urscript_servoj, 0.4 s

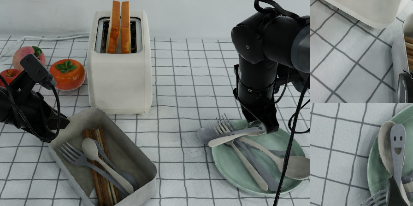R joints 22 124 -102 -18 65 109, 451 -172 75, 21 -20 -96, -96 -23 -16, 24. L joints 4 115 -69 -65 39 104, 452 199 56, 41 -53 -74, -79 -62 1, 2. Camera 12 30 520, 73 -2 -68, -1 -100 2
servoj([0.3862, 2.1621, -1.7793, -0.3098, 1.1420, 1.9043]) # right
rq_move(194) # right
servoj([0.0611, 2.0090, -1.2045, -1.1336, 0.6829, 1.8167]) # left
rq_move(250) # left

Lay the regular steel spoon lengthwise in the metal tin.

servoj([0.3811, 2.1911, -1.7276, -0.3233, 1.0465, 1.9340]) # right
rq_move(195) # right
rq_move(255) # left
